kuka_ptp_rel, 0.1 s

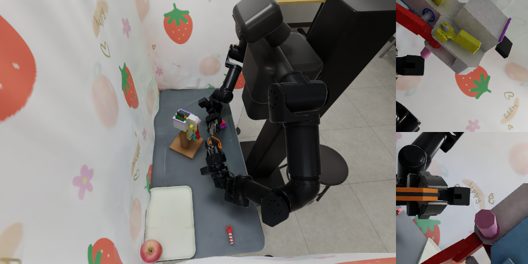R joints 9 -35 55 -89 -52 -18 48, 183 27 131, 16 98 14, 79 -4 -62, 28. L joints 0 54 -66 -91 77 -28 -63, 215 100 171, 18 -95 26, -78 3 63, 16. Camera 323 575 956, -5 -56 -83, -100 10 0

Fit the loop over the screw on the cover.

R: GRIP(27.6)
L: PTP_REL {A1 0.03, A2 -0.03, A3 0.00, A4 0.05, A5 0.03, A6 -0.01, A7 -0.02}
L: GRIP(0.0)
